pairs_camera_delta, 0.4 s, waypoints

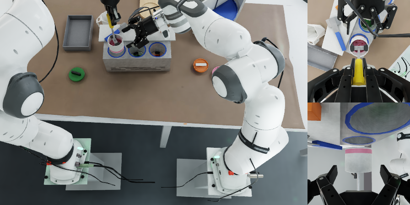R -136 -293 1088, -88 38 28, 27 89 -35, 87. L -169 -335 965, -8 40 91, 43 84 -33, 18. Camera 1094, 1 -37 -93

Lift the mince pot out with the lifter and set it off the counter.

R: position x=-44 y=+21 z=+18 rotation rx=+0.0 ry=+0.0 rz=-0.2 grip=+1 | L: grip=-18
